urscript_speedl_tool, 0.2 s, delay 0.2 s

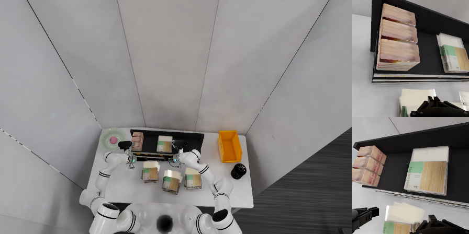R -38 1248 508, -42 85 30, 91 39 17, 0. L -184 1246 504, 42 85 33, 91 -40 -13, 0. Camera 1416, 1 83 56, 100 -1 0

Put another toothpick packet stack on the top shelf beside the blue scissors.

speedl(in_tool([-0.120, -0.064, 0.069, 0.04, -0.02, -0.02]), a=5) # right
rq_move(255) # right
speedl(in_tool([-0.126, -0.087, -0.003, 0.01, 0.04, -0.07]), a=5) # left
rq_move(255) # left
